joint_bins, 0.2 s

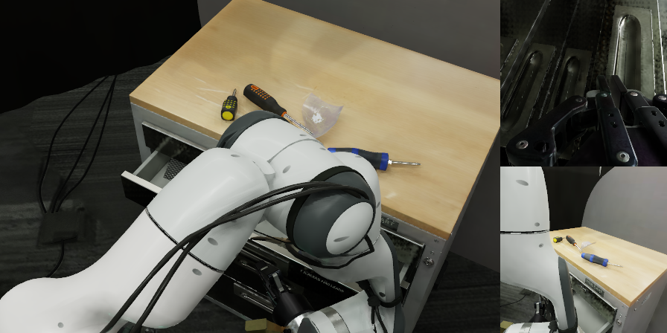R joints -17 57 -10 -126 100 92 -98, 459 26 -194, 53 83 -19, 2 22 98, 9. Camera -143 -313 889, 57 35 -74, 52 -85 0

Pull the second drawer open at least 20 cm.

128 128 128 128 128 128 128 1
